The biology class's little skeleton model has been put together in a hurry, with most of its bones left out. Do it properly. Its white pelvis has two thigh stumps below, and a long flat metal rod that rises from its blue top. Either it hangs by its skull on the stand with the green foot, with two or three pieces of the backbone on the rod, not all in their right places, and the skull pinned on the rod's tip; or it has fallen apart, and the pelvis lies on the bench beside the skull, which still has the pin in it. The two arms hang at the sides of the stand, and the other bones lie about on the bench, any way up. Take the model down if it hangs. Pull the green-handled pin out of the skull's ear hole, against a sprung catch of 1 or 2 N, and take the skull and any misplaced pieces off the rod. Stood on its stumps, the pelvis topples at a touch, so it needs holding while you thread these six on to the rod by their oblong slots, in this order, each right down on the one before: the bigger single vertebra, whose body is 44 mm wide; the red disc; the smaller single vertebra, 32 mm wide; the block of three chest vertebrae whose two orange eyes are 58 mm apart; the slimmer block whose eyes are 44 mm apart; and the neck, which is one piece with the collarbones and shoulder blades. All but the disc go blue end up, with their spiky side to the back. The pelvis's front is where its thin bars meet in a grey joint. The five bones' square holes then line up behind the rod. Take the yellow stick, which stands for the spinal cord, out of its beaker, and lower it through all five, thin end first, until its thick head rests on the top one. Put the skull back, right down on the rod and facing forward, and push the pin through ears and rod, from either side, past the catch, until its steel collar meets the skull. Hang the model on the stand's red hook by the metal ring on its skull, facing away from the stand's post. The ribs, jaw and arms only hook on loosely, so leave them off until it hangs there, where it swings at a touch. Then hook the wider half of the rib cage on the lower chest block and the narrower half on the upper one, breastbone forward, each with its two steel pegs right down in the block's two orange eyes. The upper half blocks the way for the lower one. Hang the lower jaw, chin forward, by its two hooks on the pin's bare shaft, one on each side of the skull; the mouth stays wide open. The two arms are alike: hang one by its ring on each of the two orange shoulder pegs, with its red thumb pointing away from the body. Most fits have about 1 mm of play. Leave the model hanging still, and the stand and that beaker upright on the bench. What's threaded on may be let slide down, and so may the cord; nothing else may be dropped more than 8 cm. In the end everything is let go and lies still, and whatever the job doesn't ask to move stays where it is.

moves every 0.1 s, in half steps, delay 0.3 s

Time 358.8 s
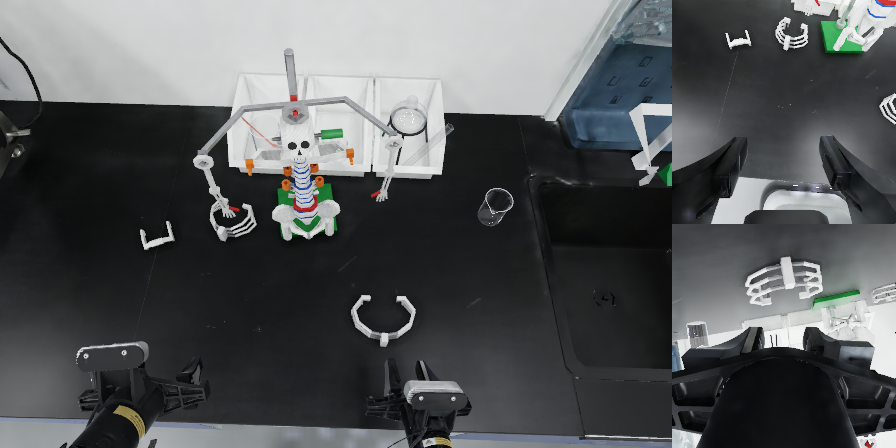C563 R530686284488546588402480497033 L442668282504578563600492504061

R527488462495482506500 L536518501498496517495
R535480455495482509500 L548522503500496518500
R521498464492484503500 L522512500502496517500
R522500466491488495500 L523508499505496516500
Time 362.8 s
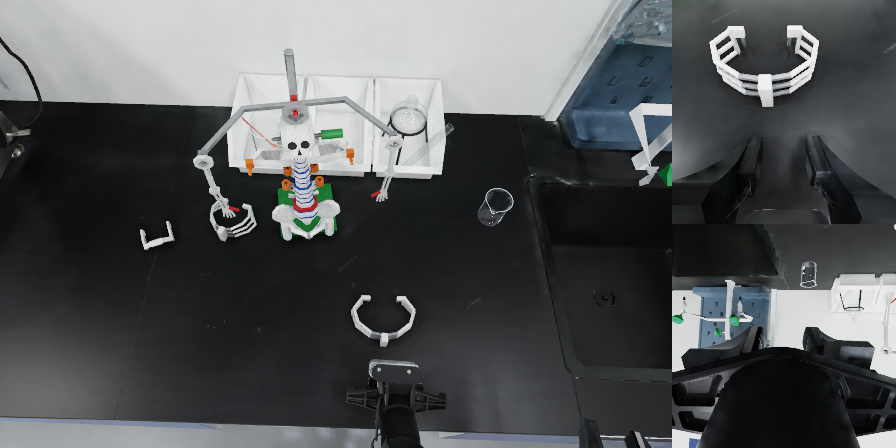C563 R581645257521545587402505521033 L528710286509571570599497490035

R499520515490498506500 L466422521520490506500
R499516511494498503500 L469436515516490504500
R499508506 L473460508510492503500
R498504504 L479482505505494503500
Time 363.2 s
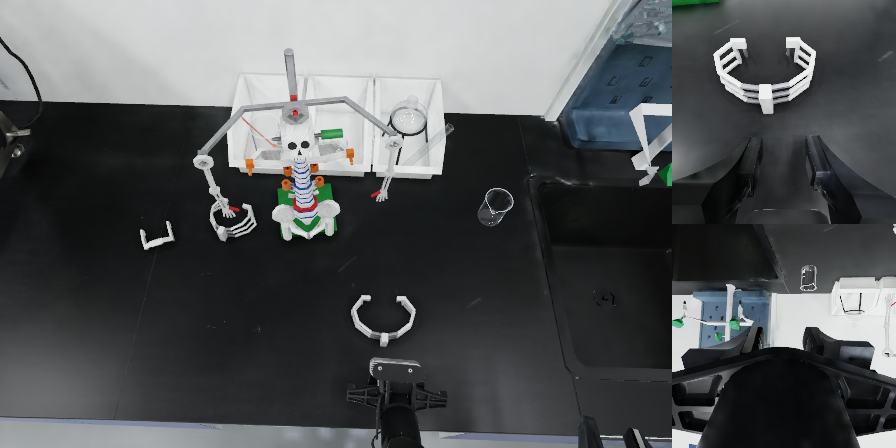C563 R582646258521548585402504522033 L528707287509568572599498490035

L488496501
L493500501
hold
hold
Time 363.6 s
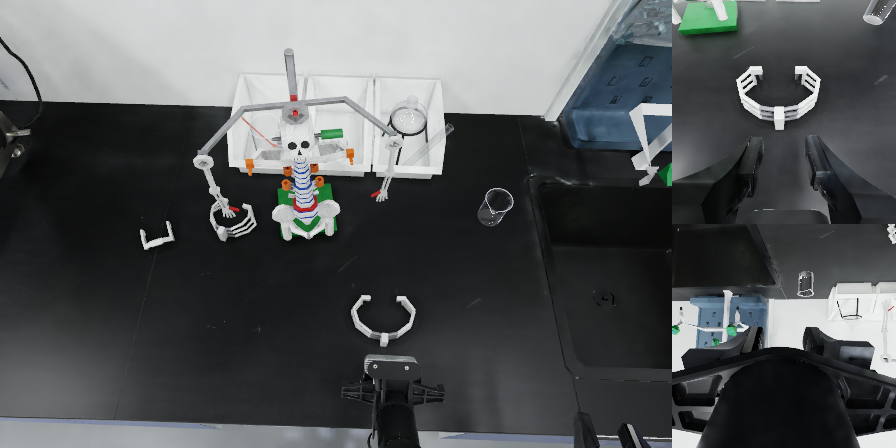C563 R581647259520550584402504521033 L525700289507565576600498493035

hold
hold
L502510517499498502500
L502518530
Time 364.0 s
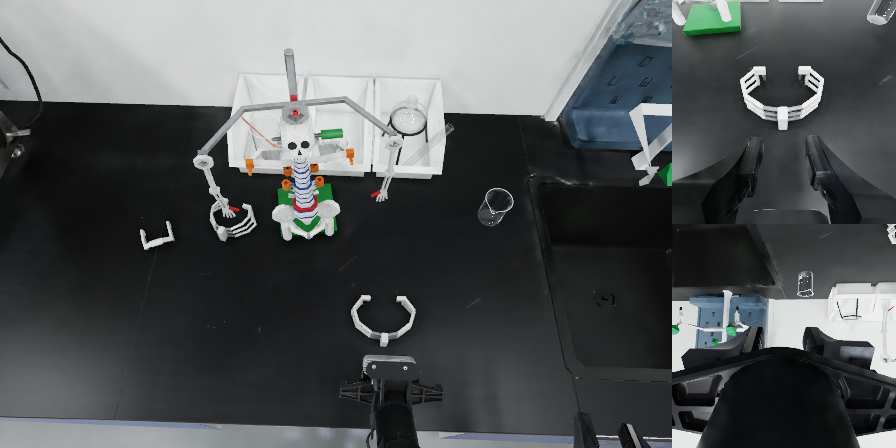C563 R581647259519550584402504520033 L524700289505564576600499494035

L502522539
L499524531
L505524525
L512522520
L513520518
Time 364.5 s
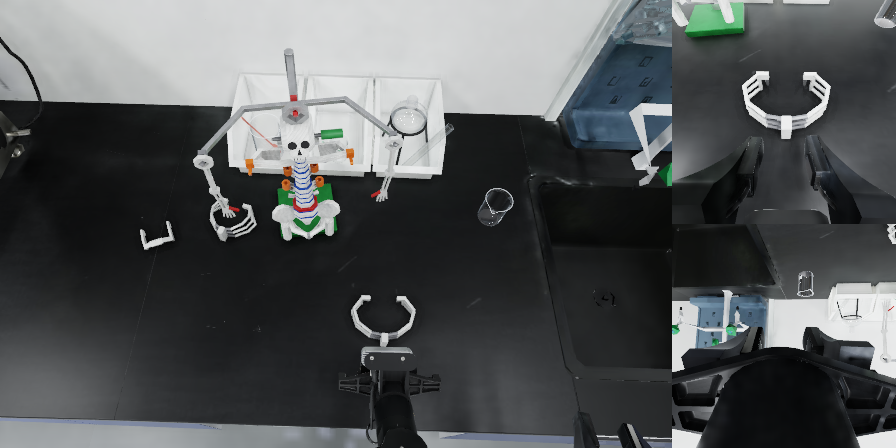C563 R581647259520550584402504520033 L523701293503564577600500496035

L513518518
L511518517
L511518517
L511518517
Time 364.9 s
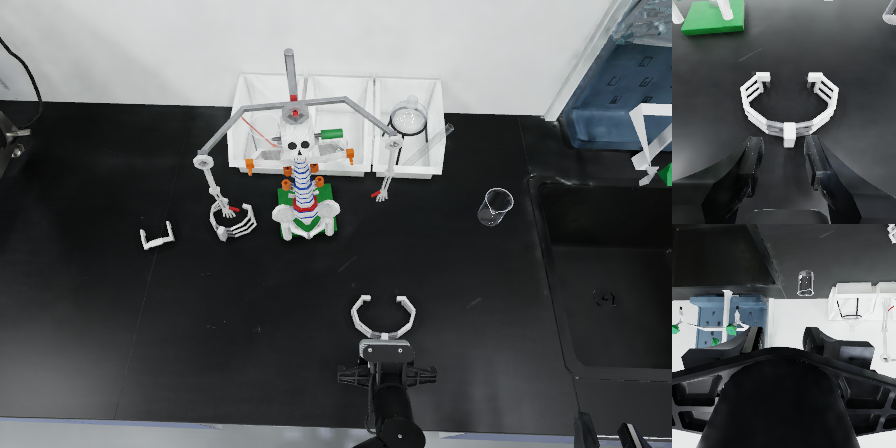C563 R581647259520550585402504520033 L523704296502564576600500497035

L511514513
L510510507
L510506503
L511504501498502499466
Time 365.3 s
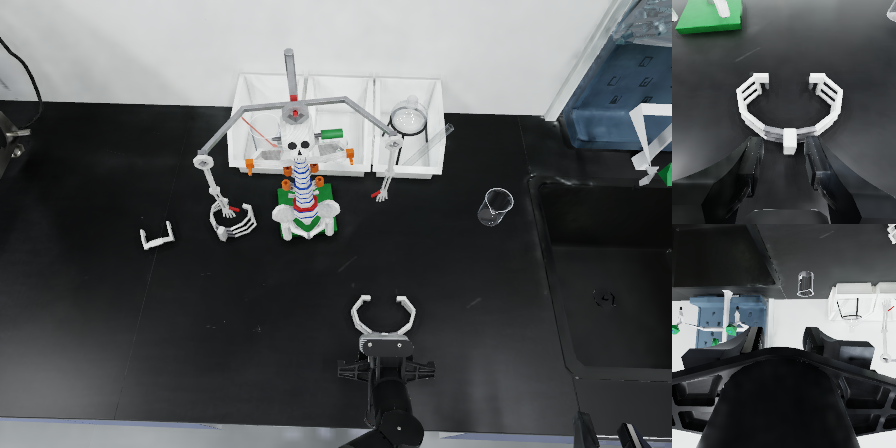C563 R581647259520550585402504520033 L523706298502564576600500496035

L511504501498502499466
L510504503498502499482
L506506501498500499490
L504506500498500499490
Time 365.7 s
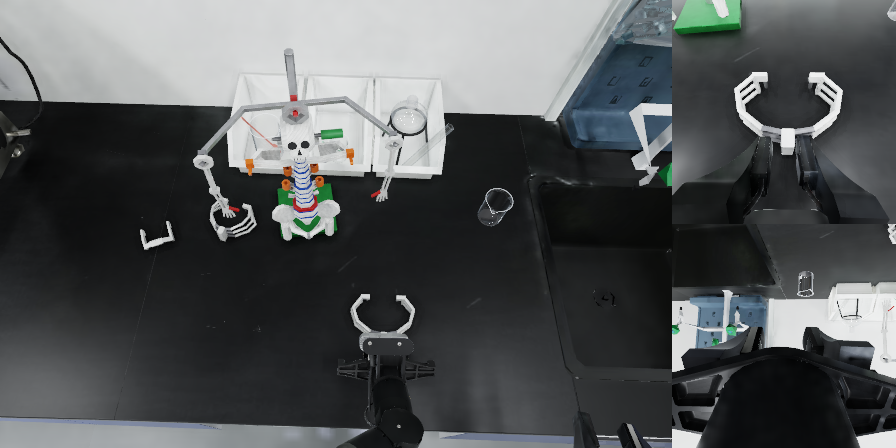C563 R581647259520550585402504520033 L523706299503564576600500496019

L503506499498500499490
L501504498
L501504498
L501504498
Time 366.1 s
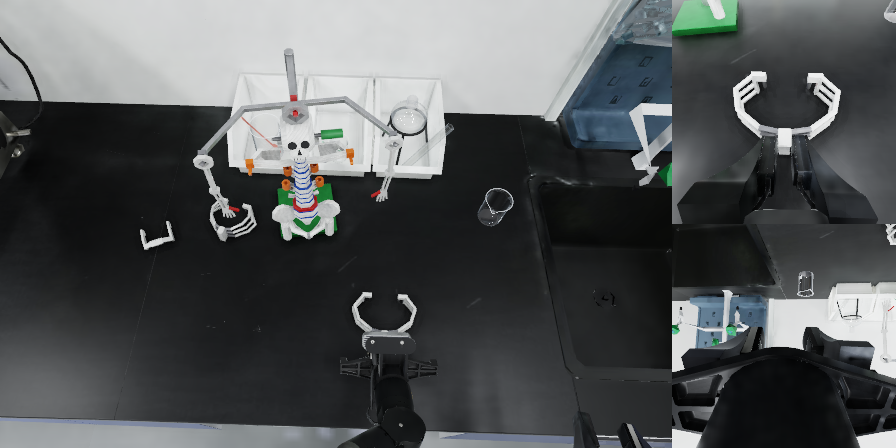C563 R581647259520550585402504520033 L524706299503564577600500495011

L501504498
L501504498
L501504498
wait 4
L500480500
L500460500
L490432511500498500490
L477406522503496499490
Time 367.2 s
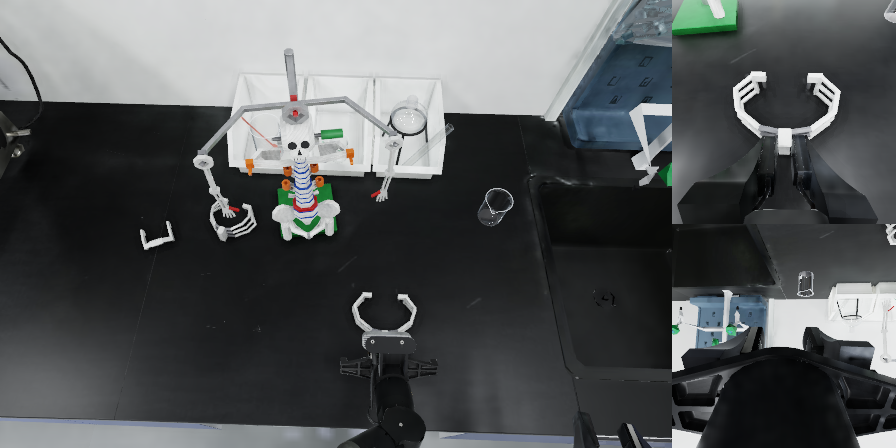C563 R581647259520550585402504520033 L524706299503564576600500496011

L456376540508490497490
L439358556508486497490
L427356561508484497490
L421360560507486499490
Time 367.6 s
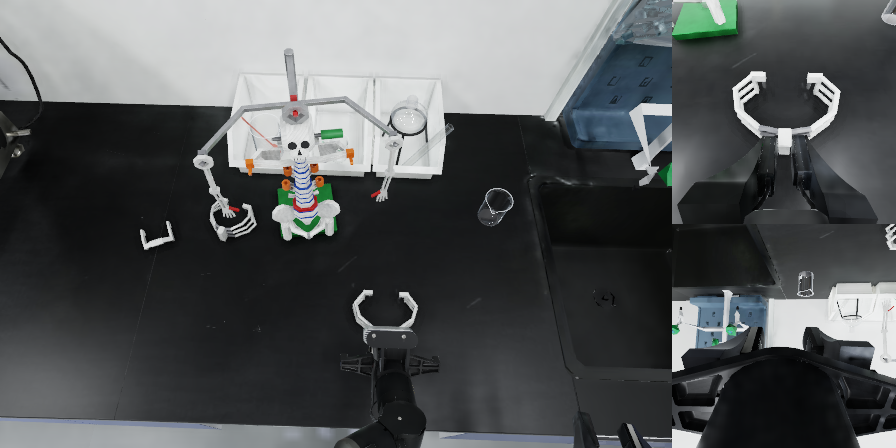C563 R581647259520550585402504520033 L524701300503566575600500495011

L417366556506488501490
L413368554504488500490
L410372550505490498490
L407376548505490498490
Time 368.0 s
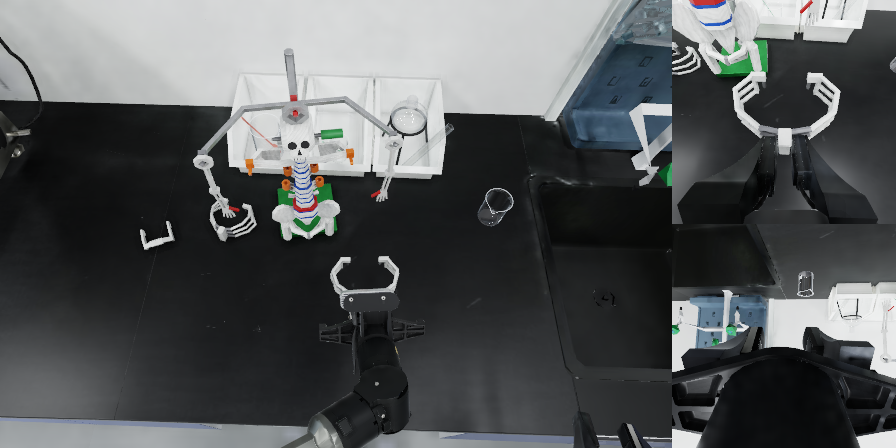C563 R581647259520550585402504520033 L515684309498565576600500503011

L416394548505492498490
L427408548504494500490
L455436542506498501490
L478456534507500499490
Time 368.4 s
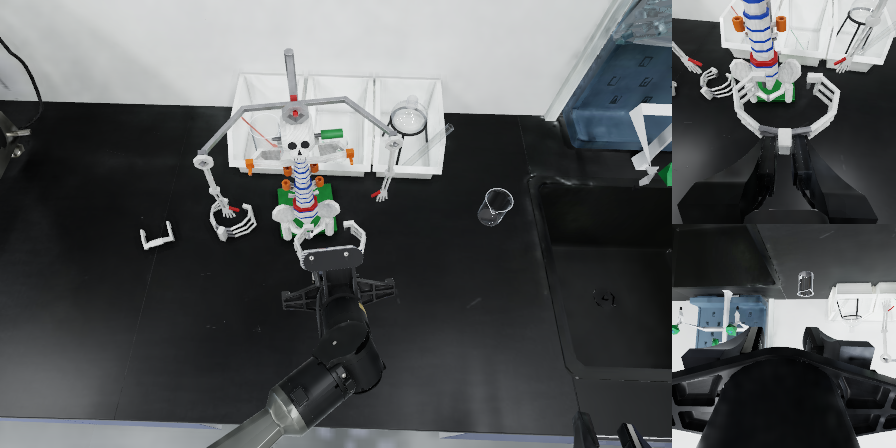C563 R581647259520550585402504520033 L499666319491566575599501512011

L492472528507502499490
L501482523505504498490
L503484520507504499490
L502480522507504499490
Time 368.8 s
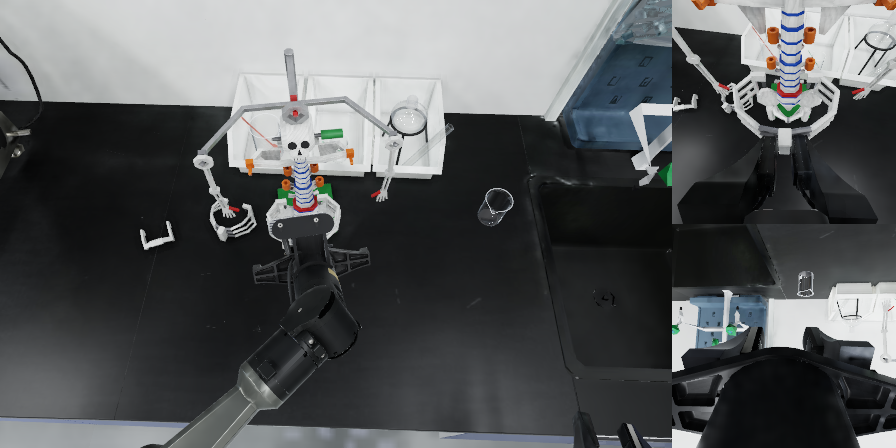C563 R581647259520550585402504520033 L491658325488566574599501515011

L500478525508504497490
L500476525508504497490
L500476518508502497490
L502476513508502497490
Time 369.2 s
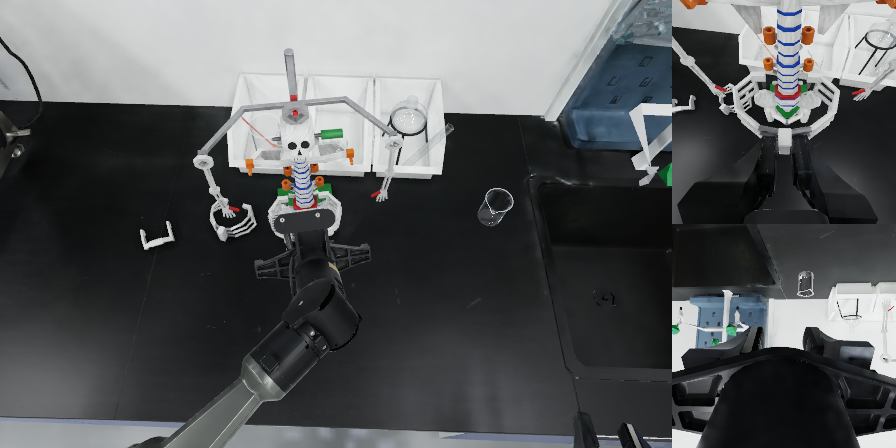C563 R581647259520550585402504520033 L491659327488567574599502515011

L504476509508504497490
L504476509508504497490
L504476509508504497490
L503476508508504497490
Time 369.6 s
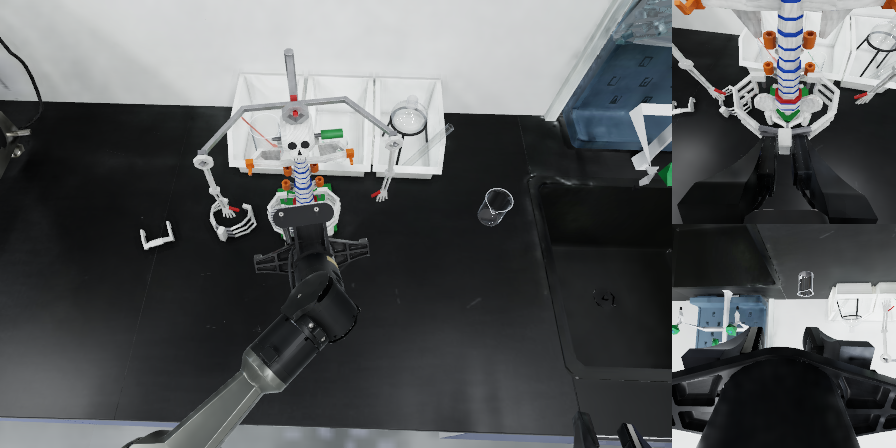C563 R581647259520550585402504520033 L491659329488567574599502515011

L503478506508502497490
L503482506507502499490
L503484504505502498490
L501488503
